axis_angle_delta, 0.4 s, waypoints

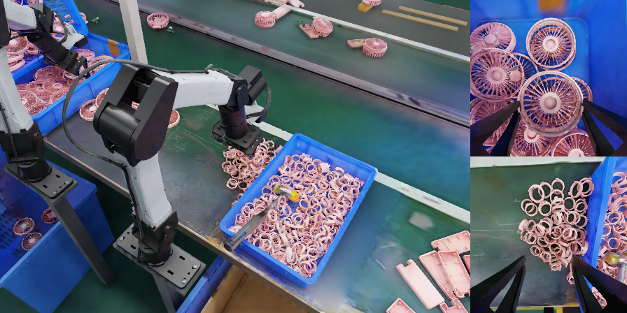R 323 -223 88, 23 1 -97, -2 -100 -2, 70. L 343 443 63, 43 4 -90, 6 -100 -2, 88. Camera -215 -559 775, 55 36 -75, 55 -84 0

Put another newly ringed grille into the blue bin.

right position: -0.8 0.0 -0.2; rotation: -0.24 0.91 0.33 1.8; gripper: 7.0
left position: -0.5 -0.8 -1.7; rotation: -0.66 0.67 -0.35 2.9; gripper: 7.7
